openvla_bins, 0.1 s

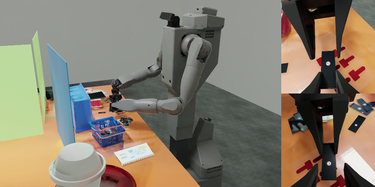R -201 100 2127, 9 82 -56, -99 11 1, 37. L -194 122 2091, -6 16 99, 100 4 6, 21. Camera 883, 0 -94 -34

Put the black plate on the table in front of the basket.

126 128 125 128 134 129 109 131 129 121 126 125 127 48
